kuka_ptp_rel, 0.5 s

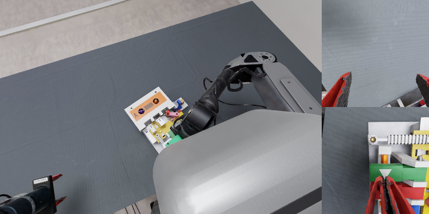R joints 28 159 -39 -17 -86 17, 237 -35 135, -4 20 -98, 97 23 1, 0. L joints -34 83 -35 13 71 -130, 260 408 176, 24 -10 -97, 95 -17 25, 68. Camera 169 76 773, 34 -15 -93, -40 -91 0

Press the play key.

R: PTP_REL {A1 -2.64, A2 -0.23, A3 -0.41, A4 -2.25, A5 -1.06, A6 -1.02}
L: GRIP(68.2)
